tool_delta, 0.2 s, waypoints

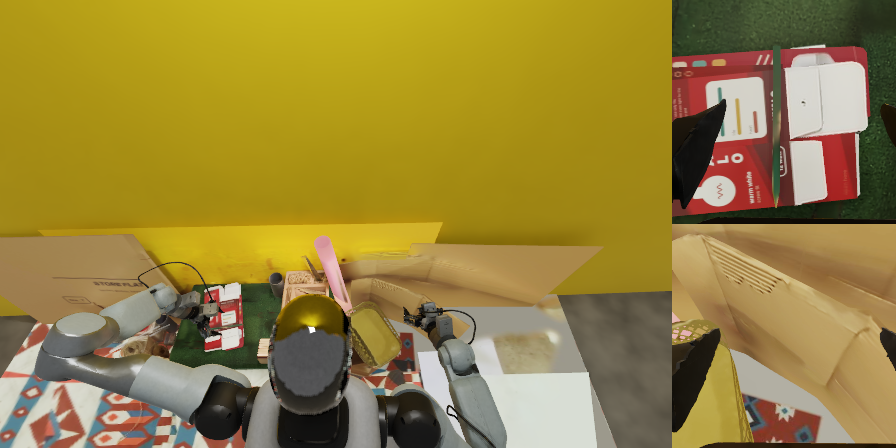R 309 1149 504, -18 57 80, 98 0 22, 92. L -451 1224 457, 42 91 6, 15 0 -99, 90. Camera 1322, 0 79 62, 100 0 0

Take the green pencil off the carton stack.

L482492506500500499501
